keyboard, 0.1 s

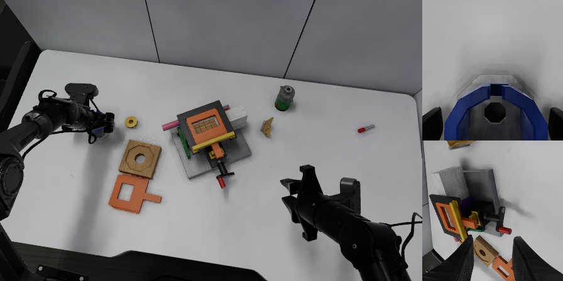R 160 654 159, -31 79 54, 11 59 -80, 31. L -332 839 399, 1 95 30, 100 0 -5, 89. Camera 870, 0 92 38, 100 0 0

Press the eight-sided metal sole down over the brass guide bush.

-
